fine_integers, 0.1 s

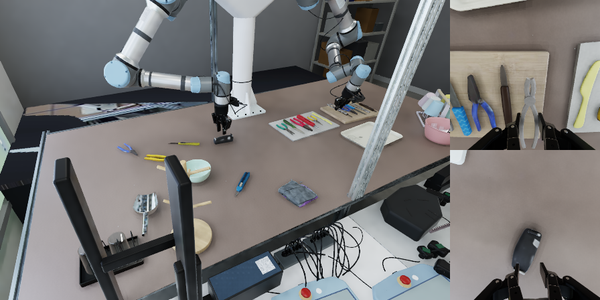R 337 -322 78, 1 0 -100, 97 24 1, 43. L 387 528 61, -34 3 -94, -8 -100 0, 35. Camera 1445 -870 789, -74 38 -56, 45 89 0
33673,-32237,7765,19289,24722,145,4282,38730,52753,6070,-30770,1213,5458,3519

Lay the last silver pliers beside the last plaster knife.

31370,-39937,6544,23438,20937,101,4250,38732,52757,6075,-30770,1217,5461,12
